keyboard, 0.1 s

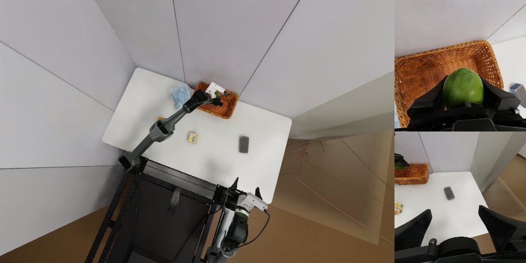R 244 818 -106, 38 57 73, 90 -4 -44, 100. L 112 948 402, 42 84 33, 79 -16 -59, 56. Camera 1081, 0 98 19, 100 0 0

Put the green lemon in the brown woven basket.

L> x38
